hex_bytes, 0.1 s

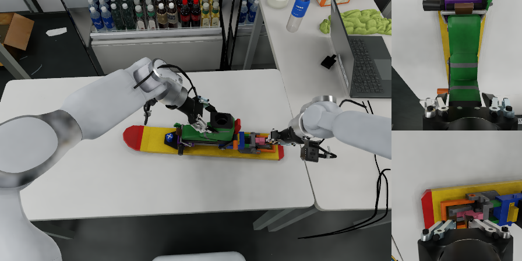R 256 847 399, -26 93 26, -96 -28 6, 15. L 69 739 417, 70 71 -4, 7 0 100, 67. Camera 896, 0 88 47, 100 0 0

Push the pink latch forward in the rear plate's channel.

800800800800800800D497FB80179C8008008003F3
